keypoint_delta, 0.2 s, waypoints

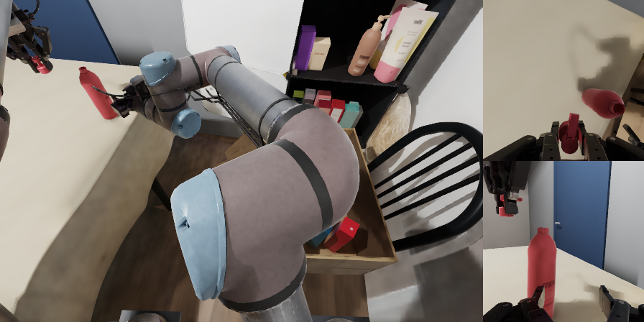R -378 461 585, -77 18 62, 63 0 78, 71. L -542 344 555, 0 100 0, 97 0 26, 26. Camera 559, -2 82 57, 100 2 0

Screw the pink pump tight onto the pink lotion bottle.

R464503475494500481490500495 L500500500475500493525500507
